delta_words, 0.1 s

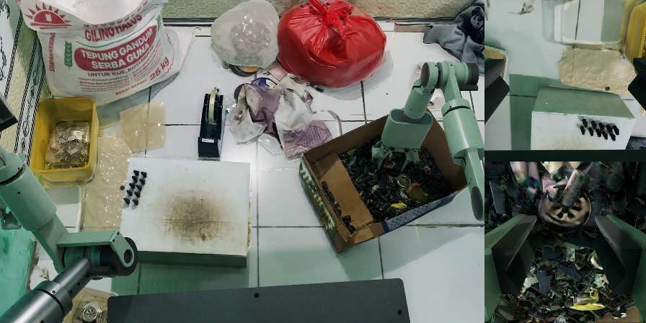R 384 1313 557, -2 98 -20, 99 0 -11, 39. L -442 1065 372, 0 100 2, -8 -2 100, 75. Camera 1355, 0 92 40, 100 0 0

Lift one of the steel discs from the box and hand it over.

R up 3 away 2 tipnear 6 ccw 1 tipleft 1 open 1 L right 0
